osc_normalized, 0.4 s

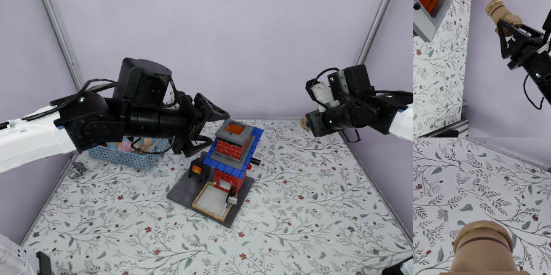R 382 -288 268, 76 2 -65, 25 -93 26, 48. L 224 6 364, 43 -80 -43, 7 -44 90, 74. Camera -184 17 678, 77 1 -64, 1 -100 -1

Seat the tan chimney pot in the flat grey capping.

[-0.018, 0.298, 0.154, 0.170, -0.217, 0.083, 0.26, 0.000, 0.000, 0.000, 0.000, 0.000, 0.000, -0.57]
